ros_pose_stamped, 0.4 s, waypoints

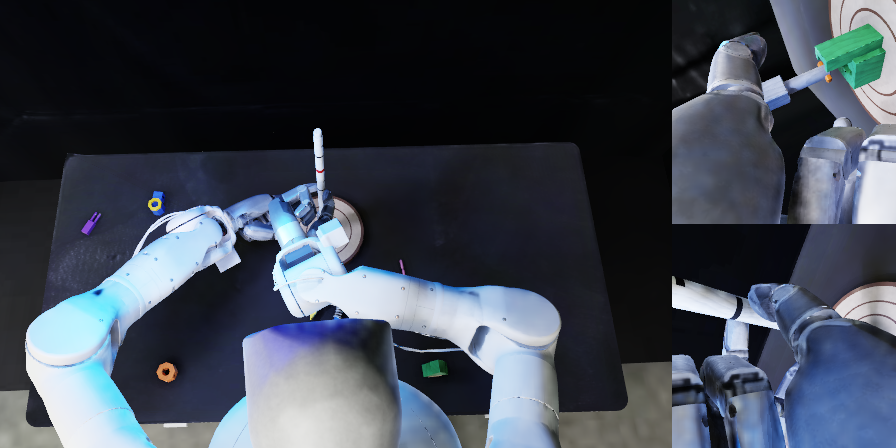R 518 22 236, 83 -50 -25, -53 -85 -4, 11, tips -42 -84 197, -42 -103 197, -26 -75 100, -5 -78 94, 13 -85 83. L 502 72 86, -25 -86 -45, 89 -2 -46, 78, tips -54 54 199, -55 144 199, -25 76 99, -4 79 94, 15 84 84. Camera 67 -8 1231, 36 0 -93, -1 -100 -1
right_pose: {position: {x: 0.5178, y: 0.0224, z: 0.2361}, orientation: {x: 0.758, y: -0.230, z: 0.591, w: 0.153}}
right_gripper: {position: 0.0112}
right_thumb: {thumb_x: -0.0423, thumb_y: -0.0844, thumb_z: 0.1971}
right_index: {index_x: -0.0415, index_y: -0.1031, index_z: 0.1972}
right_middle: {middle_x: -0.0257, middle_y: -0.0755, middle_z: 0.1000}
right_ring: {ring_x: -0.0047, ring_y: -0.0780, ring_z: 0.0938}
right_little: {little_x: 0.0134, little_y: -0.0848, little_z: 0.0834}
left_pose: {position: {x: 0.5019, y: 0.0717, z: 0.0860}, orientation: {x: 0.523, y: 0.673, z: -0.487, w: 0.191}}
left_gripper: {position: 0.0778}
left_thumb: {thumb_x: -0.0540, thumb_y: 0.0538, thumb_z: 0.1988}
left_index: {index_x: -0.0552, index_y: 0.1444, index_z: 0.1993}
left_middle: {middle_x: -0.0245, middle_y: 0.0765, middle_z: 0.0995}
left_ring: {ring_x: -0.0043, ring_y: 0.0786, ring_z: 0.0941}
left_little: {little_x: 0.0148, little_y: 0.0842, little_z: 0.0840}

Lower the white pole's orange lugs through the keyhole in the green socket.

right_pose: {position: {x: 0.5187, y: 0.0229, z: 0.2324}, orientation: {x: 0.761, y: -0.220, z: 0.593, w: 0.145}}
right_gripper: {position: 0.0000}
right_thumb: {thumb_x: -0.0425, thumb_y: -0.0840, thumb_z: 0.1973}
right_little: {little_x: 0.0134, little_y: -0.0849, little_z: 0.0834}
left_pose: {position: {x: 0.5018, y: 0.0716, z: 0.0860}, orientation: {x: 0.523, y: 0.673, z: -0.487, w: 0.191}}
left_gripper: {position: 0.0797}
left_thumb: {thumb_x: -0.0540, thumb_y: 0.0539, thumb_z: 0.1988}
left_index: {index_x: -0.0548, index_y: 0.1435, index_z: 0.1995}
